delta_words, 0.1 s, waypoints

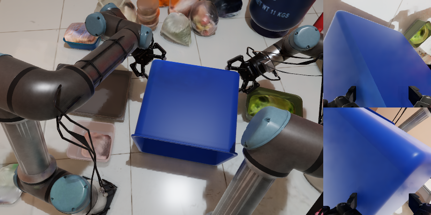R 265 765 493, -81 47 -34, -57 -52 63, 88. L 3 765 541, 64 47 -61, 76 -51 41, 88. Camera 1016, 1 89 45, 100 -1 0

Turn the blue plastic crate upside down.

R left 3 up 56 near 4 tipaway 13 tipright 2 close 1 L right 2 up 55 near 5 tipaway 13 tipright 3
